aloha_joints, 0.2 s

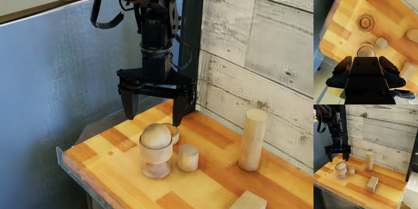R joints 32 29 1 1 58 -4, 323 204 102, 1 1 -100, 59 -81 0, 56. Camera 31 -148 416, 53 64 -55, 77 -64 0
[0.563, 0.501, 0.014, 0.021, 1.016, -0.077, 1.00]

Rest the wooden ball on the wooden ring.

[0.559, 0.524, 0.053, 0.021, 0.964, -0.080, 1.00]
